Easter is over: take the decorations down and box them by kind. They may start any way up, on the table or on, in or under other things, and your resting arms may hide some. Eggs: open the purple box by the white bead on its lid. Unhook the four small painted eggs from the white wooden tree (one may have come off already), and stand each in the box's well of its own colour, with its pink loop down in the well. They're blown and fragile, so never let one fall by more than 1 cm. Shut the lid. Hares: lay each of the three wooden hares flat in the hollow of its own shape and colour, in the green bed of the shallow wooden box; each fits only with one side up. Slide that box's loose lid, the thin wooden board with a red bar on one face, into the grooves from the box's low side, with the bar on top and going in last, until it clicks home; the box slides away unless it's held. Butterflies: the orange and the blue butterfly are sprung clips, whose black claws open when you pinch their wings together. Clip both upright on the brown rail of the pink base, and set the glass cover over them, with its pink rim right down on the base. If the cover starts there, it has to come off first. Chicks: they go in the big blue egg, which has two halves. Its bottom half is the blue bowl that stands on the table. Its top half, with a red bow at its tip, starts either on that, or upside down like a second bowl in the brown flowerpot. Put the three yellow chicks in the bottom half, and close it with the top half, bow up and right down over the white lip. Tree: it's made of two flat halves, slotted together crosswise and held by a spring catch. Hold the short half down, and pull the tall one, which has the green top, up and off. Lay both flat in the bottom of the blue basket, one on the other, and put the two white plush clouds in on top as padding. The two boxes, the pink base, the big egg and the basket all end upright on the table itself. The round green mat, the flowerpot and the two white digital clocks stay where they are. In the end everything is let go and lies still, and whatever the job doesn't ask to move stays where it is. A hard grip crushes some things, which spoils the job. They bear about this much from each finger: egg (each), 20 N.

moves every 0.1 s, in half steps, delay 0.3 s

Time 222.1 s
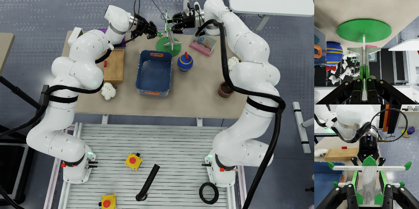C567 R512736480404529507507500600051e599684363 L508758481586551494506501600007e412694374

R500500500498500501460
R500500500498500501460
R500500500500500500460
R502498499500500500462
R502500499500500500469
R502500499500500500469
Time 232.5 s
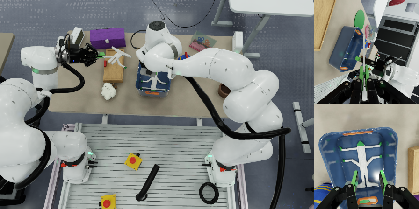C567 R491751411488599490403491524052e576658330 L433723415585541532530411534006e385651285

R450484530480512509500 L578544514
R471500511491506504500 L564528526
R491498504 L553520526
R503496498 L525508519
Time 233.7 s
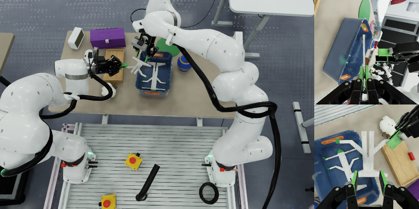C567 R478740424470590468412486545052e573673351 L458741414585541533530411534006e388649297

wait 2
R495518493498498504500
R490536485496498508500
R487546485497500507500
R488538486
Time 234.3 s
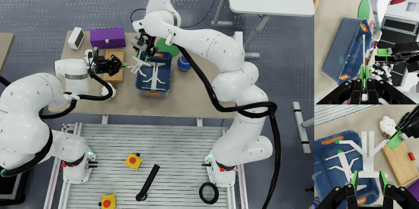C567 R478740423470590468411486544052e573673351 L458741414585541533530411534006e388649297

R489522488
R491518491
R497510495
R499504498
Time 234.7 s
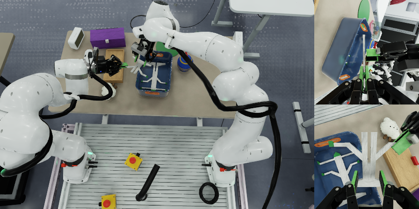C567 R475748420467588466412484544052e574673351 L458741414585541533530411534006e388649297

hold
hold
R500498500500500500460
R499498498500500500460
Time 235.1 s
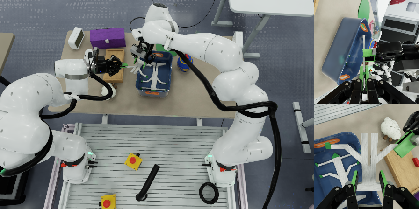C567 R475750420467588466412484544052e574673351 L458741414585541533530411534006e388649297

R499498498500500500460
R502500499500500500462
R502500499500500500470
R500500500502500499470
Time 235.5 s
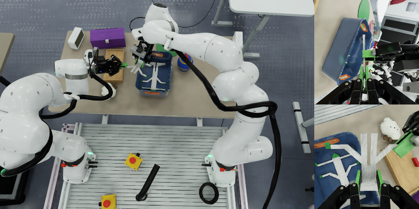C567 R474750420467588466412484544034e574673351 L458741414585541533530411534006e388649297

R500500500502500499470
hold
hold
hold
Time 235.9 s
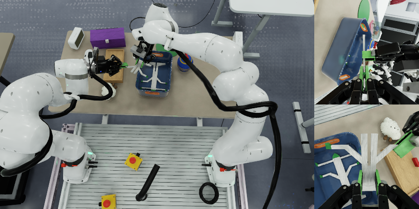C567 R475750420467588466412484544030e574673351 L458741414585541533530411534006e388649297

L500498500500500500540
L500498500500500500540
L500498500500500500540
L500498500500500500540
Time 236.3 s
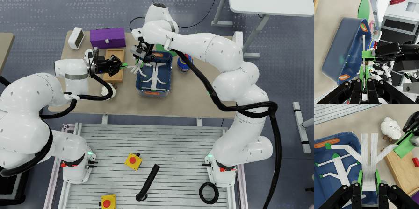C567 R475750419467588466412484544030e574673351 L458741414585541533530411534008e388649297

L480490492500500500540
L460480484500500500540
R519490509505496497490 L445474478500502500537
R536480516513492494490 L448476475500502500527
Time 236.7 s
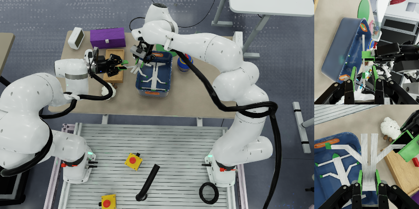C567 R474750419467588466412484544030e574673351 L458740415585540533530411534043e387649296

R564486521522484487490 L450502471488504514517
R578504521529480482490 L449526465476506529507
R580538520531478478490 L455548463468508542500
R573558520534476479490 L460560464466506546500
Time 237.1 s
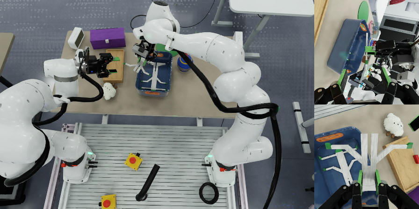C567 R480748422472591471409484539030e575670349 L448736410585542532531411534082e386650288

R550574512529478479490 L466568465466506549500
R532578507526482482490 L467564470466506549500
R512564504517486486490 L470564472466506549500
R505552504510492490490 L470566472467504550500
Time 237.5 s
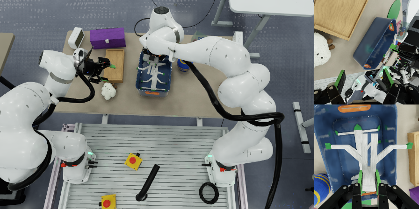C567 R495756426490599490402492520030e577664342 L439747402570570515556434550085e388651285

R501522504505496497490 L473566472471504550500
R499508506 L475566471473504548500
L483558480479502537500
L488550486485502528500
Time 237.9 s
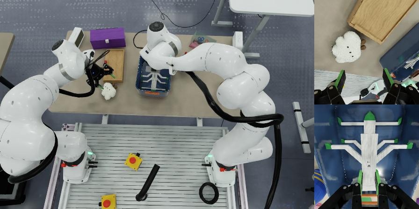C567 R498768427500600500401500511030e575664341 L432761395540591493575472559085e392649292

L494524495493500515500
L498506501
L501496504
hold
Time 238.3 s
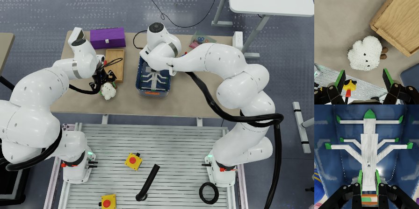C567 R498768427499600501401499510030e575664341 L429773390517596479580499560085e395649302

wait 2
R497516500496502498490
R497530500493502497490
R496544501
R498546504
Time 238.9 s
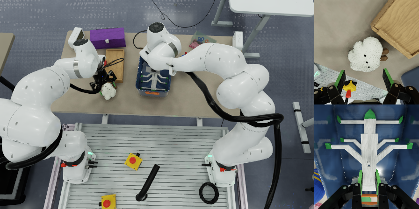C567 R499768427500600501401500510030e575664341 L429773391515597479580500560085e395649303

R498544501
R498544501
R498526501
R498508501
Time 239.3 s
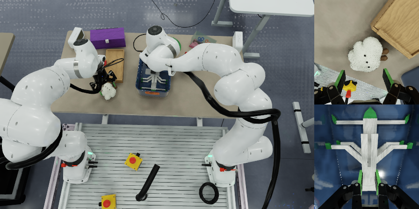C567 R498777427501600498401501511030e574668345 L429773391515597479580500560085e395649303

hold
hold
hold
hold
